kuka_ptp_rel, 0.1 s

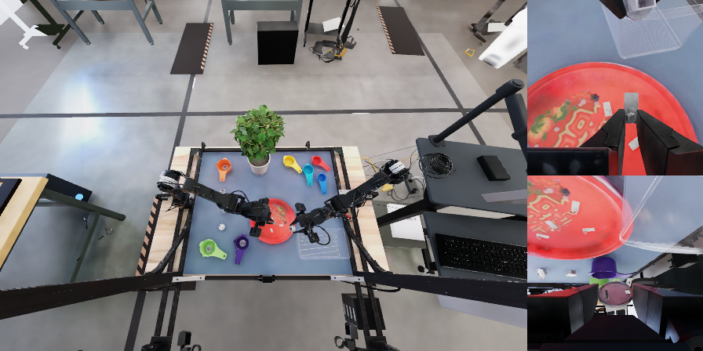R joints 27 75 36 1 6 9, -156 -123 137, -27 74 -62, -95 -30 6, 32. L joints -14 105 64 0 2 -1, -123 -16 122, -21 -73 -65, -97 25 2, 8. Camera -301 19 1035, 43 0 -90, 0 -100 0

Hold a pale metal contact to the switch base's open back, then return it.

R: PTP_REL {A1 0.59, A2 -0.08, A3 0.67, A4 -1.86, A5 0.40, A6 -0.98}
R: GRIP(0.0)
L: PTP_REL {A1 -0.01, A2 0.37, A3 0.66, A4 -1.49, A5 0.21, A6 0.18}
L: GRIP(0.0)
